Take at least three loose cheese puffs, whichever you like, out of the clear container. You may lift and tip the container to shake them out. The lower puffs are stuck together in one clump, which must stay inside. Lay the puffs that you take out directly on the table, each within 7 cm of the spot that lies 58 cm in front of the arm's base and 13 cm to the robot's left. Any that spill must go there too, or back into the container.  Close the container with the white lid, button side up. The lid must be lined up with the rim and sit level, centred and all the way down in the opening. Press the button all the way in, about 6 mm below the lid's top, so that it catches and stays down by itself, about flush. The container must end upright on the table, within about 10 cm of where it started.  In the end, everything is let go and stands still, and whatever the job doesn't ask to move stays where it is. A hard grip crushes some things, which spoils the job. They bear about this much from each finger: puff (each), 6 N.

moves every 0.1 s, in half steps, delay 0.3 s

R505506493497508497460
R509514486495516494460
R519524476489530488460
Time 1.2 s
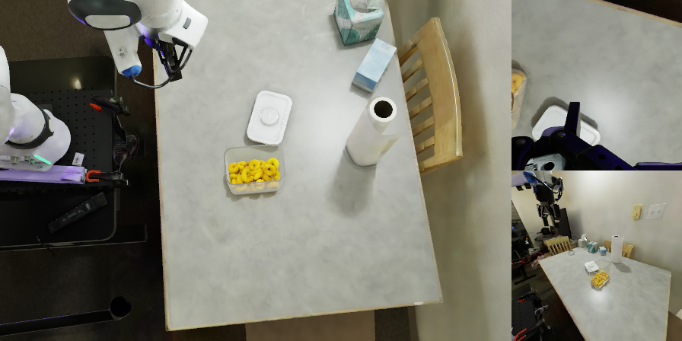C575 R448743382490599506467491594088e336669363

R525532465485540483466
R527538458483546480476
R524538458483548480486
R523536456483548478500
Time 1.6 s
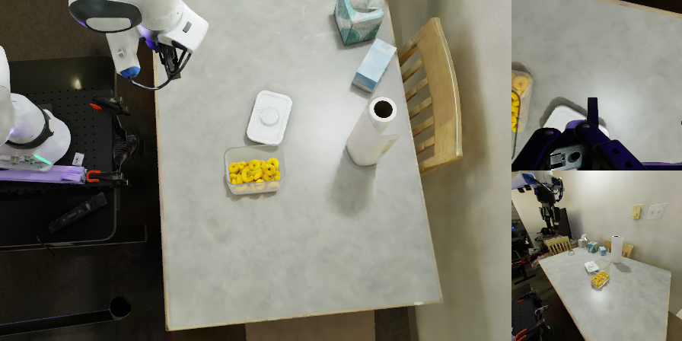C575 R451745380494600504477494597054e336669363

R521534457483548478500
R520532456482548476500
R520532456482548476500
R520530456483548478500
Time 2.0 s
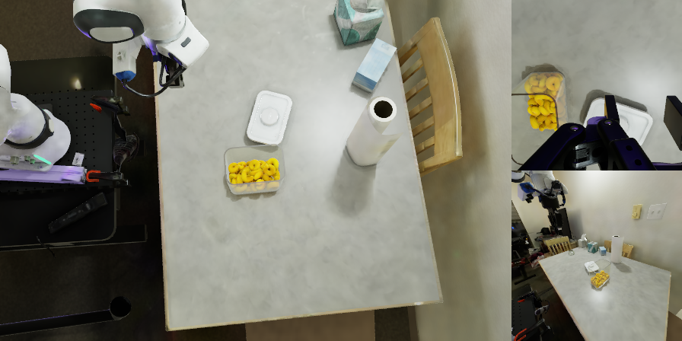C575 R455751375501600498498502600040e336669365

R520530456483548478500
R520530456482550479500
R523532456482550479500
R527536458482548479500
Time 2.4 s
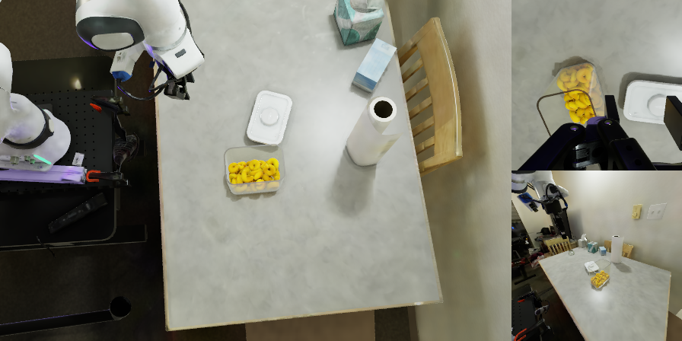C575 R459757368510599488525509596040e336669367

R530538458483548478500
R531538457484548479500
R531538457484548479500
R531538457484548479500
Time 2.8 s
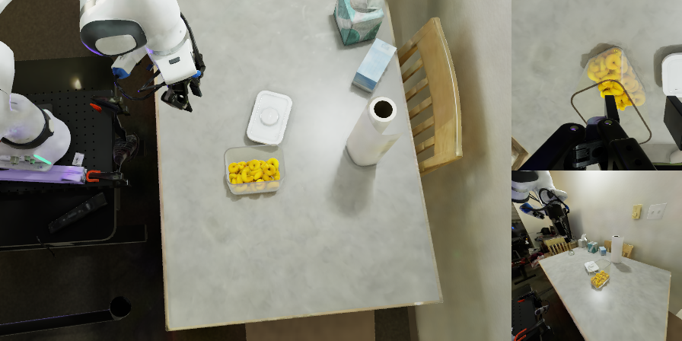C575 R462761363514597478547513587040e337669369

R531538459484548479500
R532538461484546479500
R532538461484546479500
R535536461484546479500
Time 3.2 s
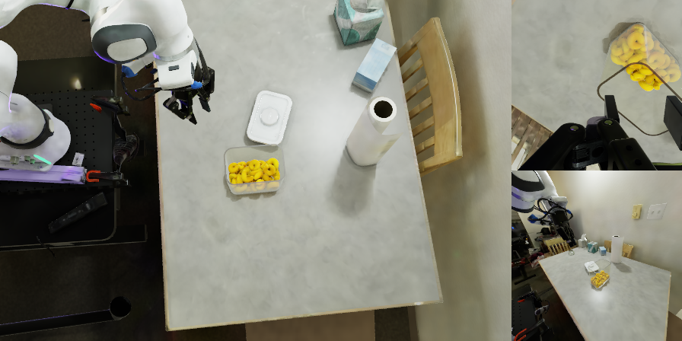C575 R466767356516592465570514569040e343668370

R539534460484548479500
R544532462484548479500
R542532460486548481500
R540534457484548482500
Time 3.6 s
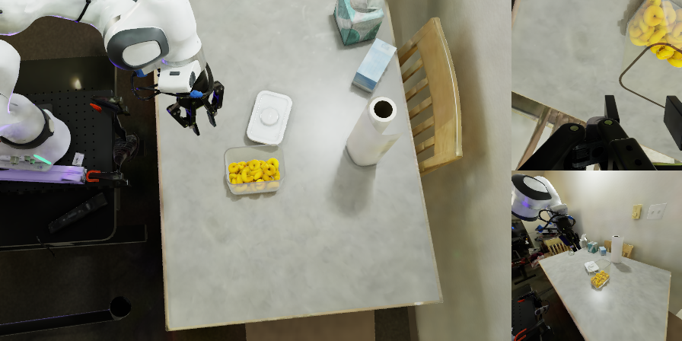C575 R468772351515588455584512552040e349668371

R538536456483548483500
R535552456485544486500
R532562458488536489500
R528564462491528489500
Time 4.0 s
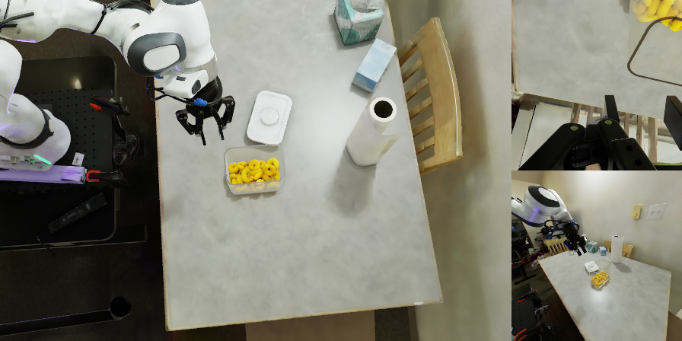C575 R473778345511583445596505527040e360670369

R523558469492520494500
R517546474495512497500
R514536480496506498500
R513526481
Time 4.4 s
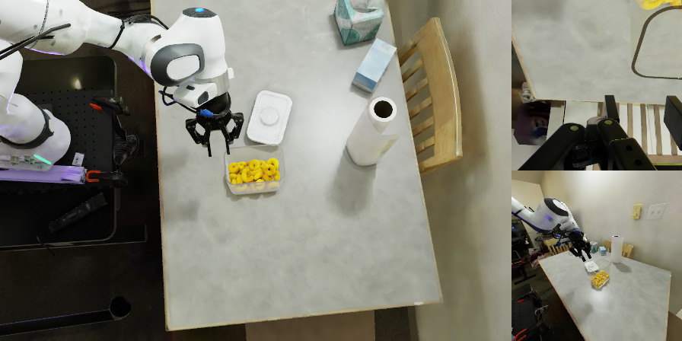C575 R476788340507580440599501512040e370672366

R511520482
R512516484
R512516487
R512518487
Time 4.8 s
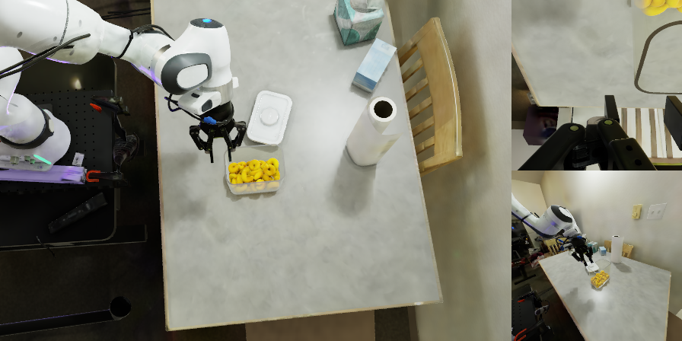C575 R476794338505579439600501509040e376674364

R514520488
R514516488
R515510490
R515504492
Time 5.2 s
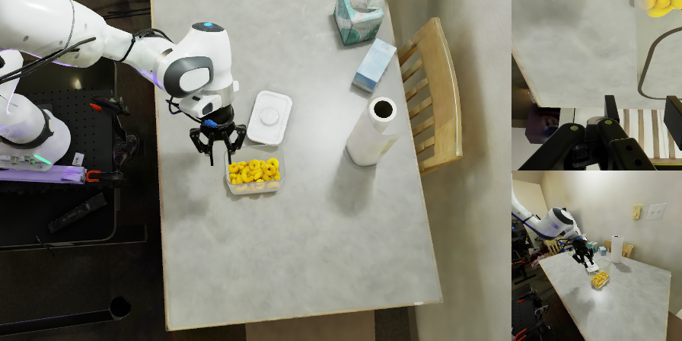C575 R476796337504579438600502509040e377674363

R515502492
R513500494
R513500494
R510502494
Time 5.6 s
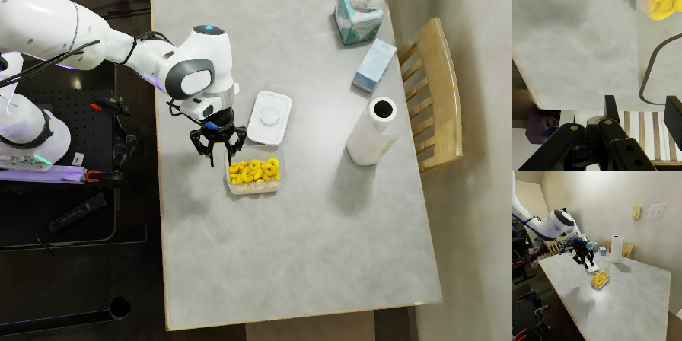C575 R476797337504579438600502509040e378675363

R507502496
R504502499
hold
hold
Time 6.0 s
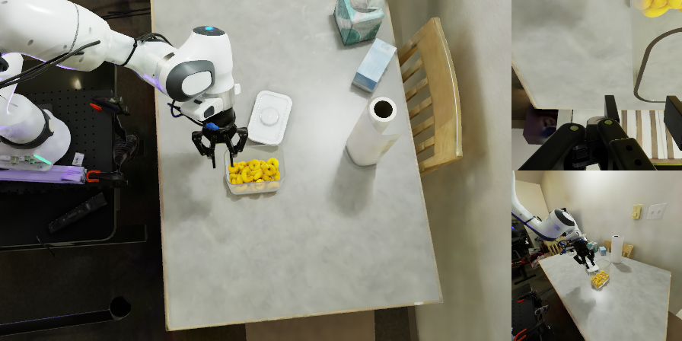C575 R477797336505579438600500509040e379675363

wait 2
R500516497
R502532496
R502548493500502500500
R503556492
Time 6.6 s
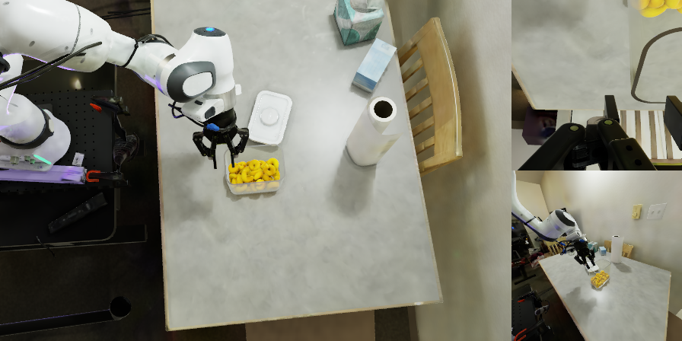C575 R478798336506579438600500509040e380675362

R503552492
R506538495
R505530496
R505522496
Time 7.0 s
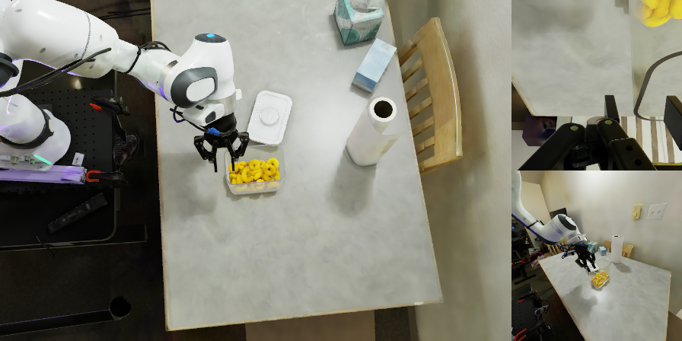C575 R478805335505579438600500509040e383677361

R503520497
R503518497
R503518497
R503518497
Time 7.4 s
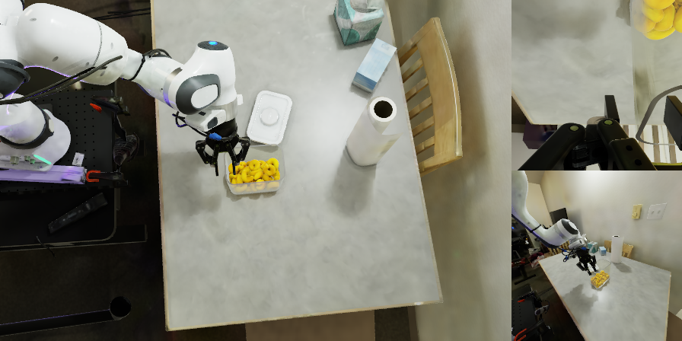C575 R478809334505579439600500508040e386679360

R502516499
R502510499
R501504502
hold
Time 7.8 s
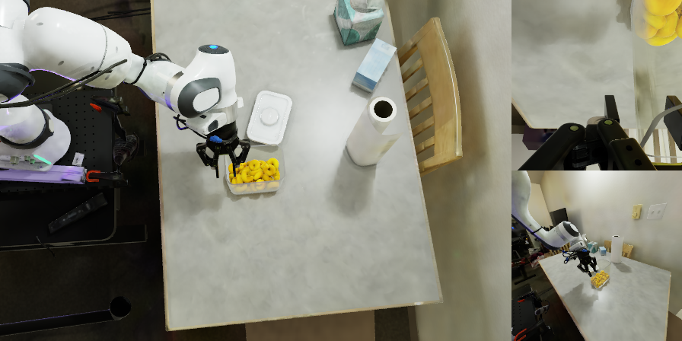C575 R478812333505579439600500508040e388680360

hold
hold
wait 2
R500500500500500500460
R500500500500500500460
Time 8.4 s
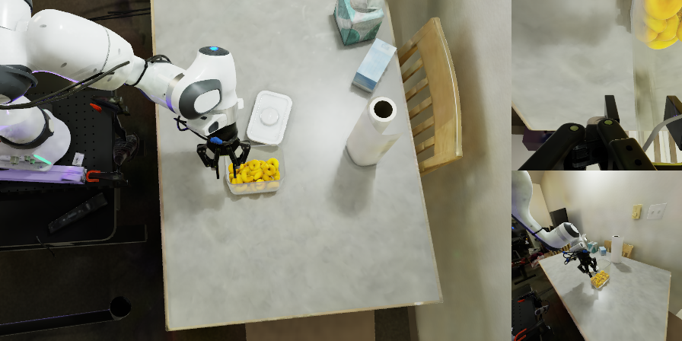C575 R478813333505579439600500508040e389680359

R500500500500500500463
R500500500500500500473
R500500500500500500483
R500500500500500500493
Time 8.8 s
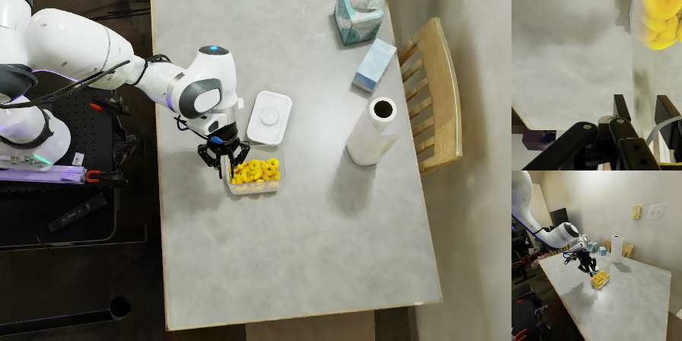C575 R478813333505579438600500508017e389680360

hold
hold
hold
hold
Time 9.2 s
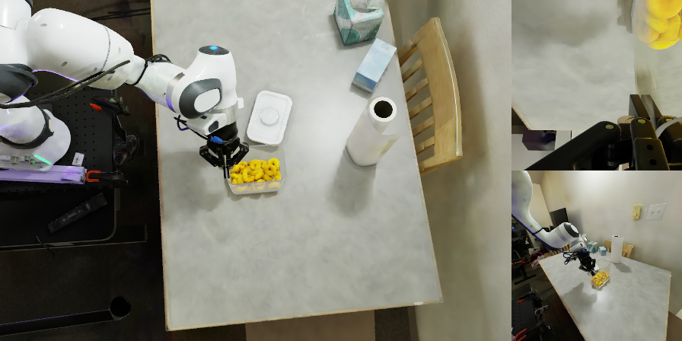C575 R479813334505579438600500508003e389680360

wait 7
R500472500
R498442501
R498408513517502501497
R494376524532502504497
R490384549542502503497
R487406570548500500497
R483442560534500499497
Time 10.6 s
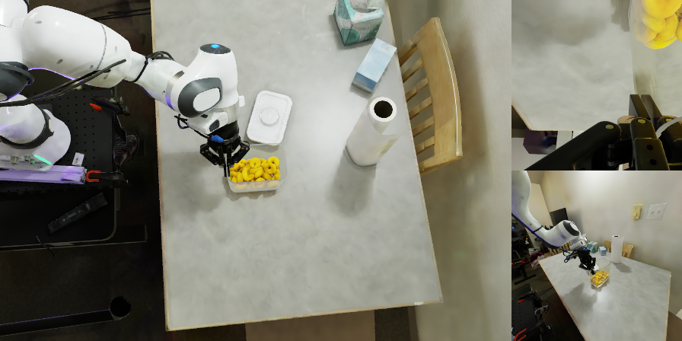C575 R479809335504581442600501507003e386679360

R477472574530498501497
R472490583528500502497
R471496597531500502497
R477490576524500500497
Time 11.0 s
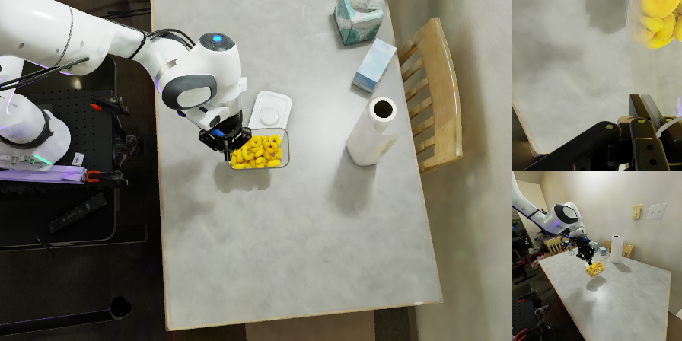C575 R479796344502592461600500505003e377674362

R478486578526500499497
R478486584528502499497
R475488596531502499497
R476486579526500499497
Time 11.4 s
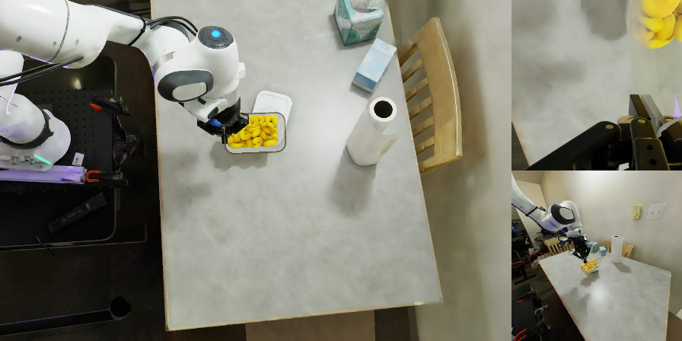C575 R478798355501596472600500504003e376674363

R476490582524500497497
R476492588527500497497
R475494599531502496497
R478492581524500497497
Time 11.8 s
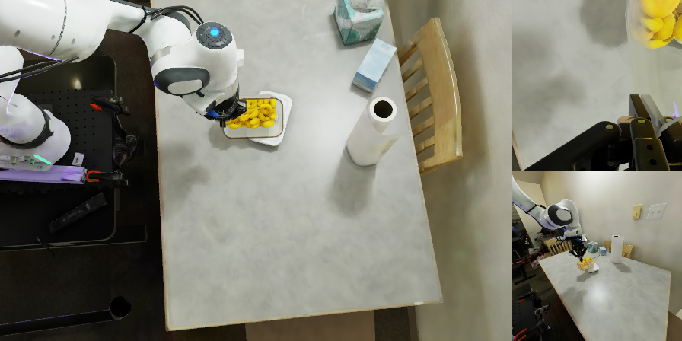C575 R476799366500599486600500502003e374673364

R478492581526502496497
R477494586527502497497
R475498596531502496497
R479496579526500496497
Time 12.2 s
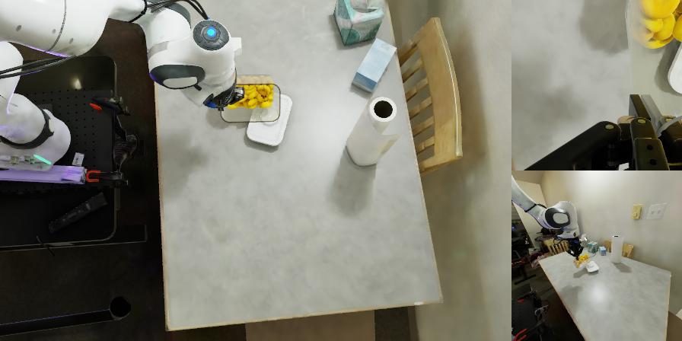C575 R474801380500600500600500500003e374673366

R481500581526502496497
R482504585529502496497
R481508597531502496497
R485506580526502496497
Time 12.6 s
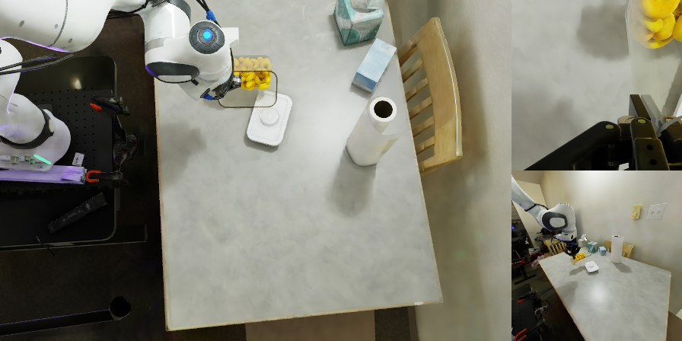C575 R472802392501599514600500499003e374673367

R485516580526502496497
R486524584529502496497
R486532593531502496497
R488526574524500497497
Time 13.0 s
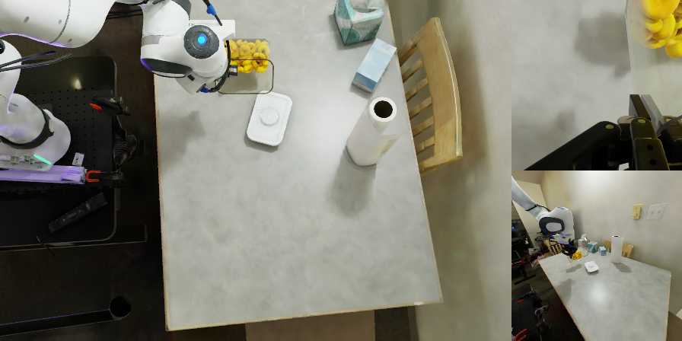C575 R470804403502596527600499497003e375674368

R490534573526500496497
R491538577530502495497
R491542580533502495497
R491552572539502495497
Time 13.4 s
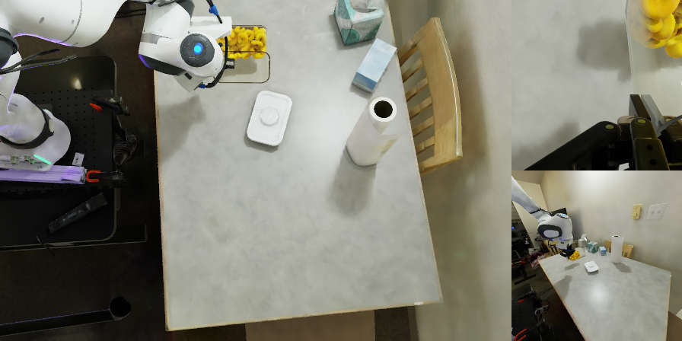C575 R468810413503592539600499495003e380676368

R494554556539500495497
R500546543539500495497
R509536532537502494497
R517524528536502495497
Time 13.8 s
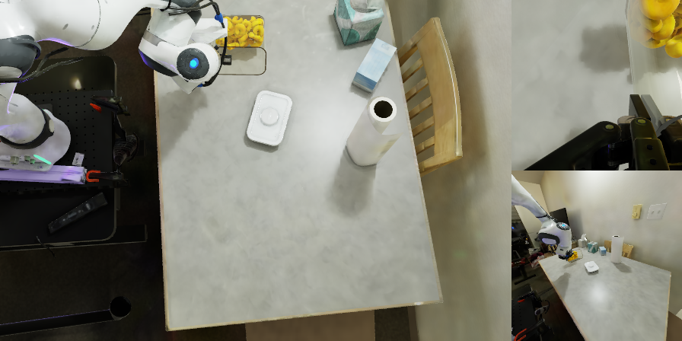C575 R465819423505585553600498494003e387680366

R518514527532502494497
R517506528530500495497
R515496529527500495497
R514490528533500495497
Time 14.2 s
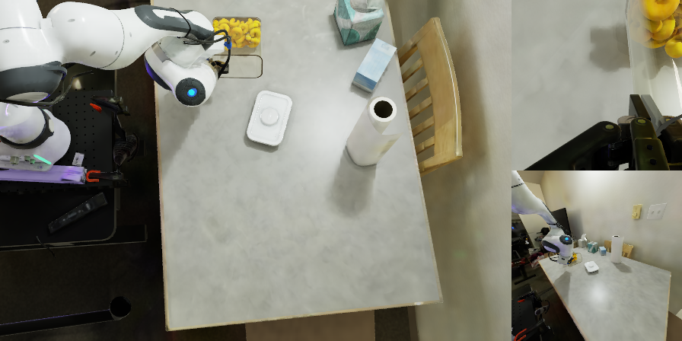C575 R464827423506577564600498493003e396686360

R511486525537500494497
R510482523536500495497
R513476521536500495497
R516470521537502494497
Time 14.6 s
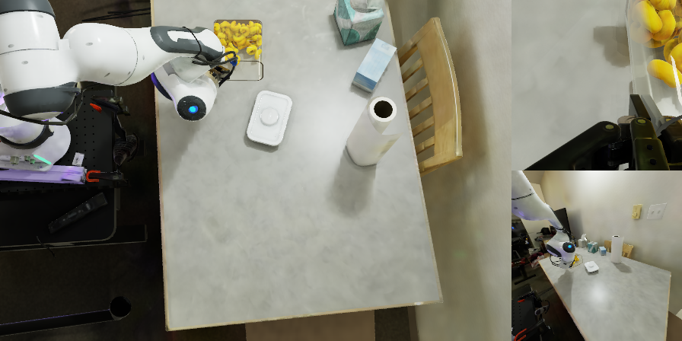C575 R465831423506570571600497493003e401690354

R515466524536502495497
R515464524534502494497
R515462524527502495497
R517462525522502494497
